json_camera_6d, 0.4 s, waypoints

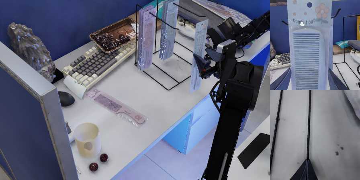R 307 -138 1338, -50 30 81, 75 -32 58, 4. L 227 -122 1050, -62 -63 47, 77 -36 53, 60. Camera 843, 0 -72 -70
{"right": {"position": [0.307, -0.138, 1.338], "rotation": [-0.434, -0.898, 0.068, 0.751, -0.319, 0.578], "gripper": 0.004}, "left": {"position": [0.227, -0.122, 1.050], "rotation": [0.162, -0.690, -0.705, 0.769, -0.359, 0.528], "gripper": 0.060}}

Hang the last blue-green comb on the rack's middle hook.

{"right": {"position": [0.308, -0.138, 1.338], "rotation": [-0.433, -0.899, 0.068, 0.752, -0.319, 0.577], "gripper": 0.000}, "left": {"position": [0.260, -0.149, 1.080], "rotation": [0.137, -0.650, -0.747, 0.792, -0.381, 0.477], "gripper": 0.047}}
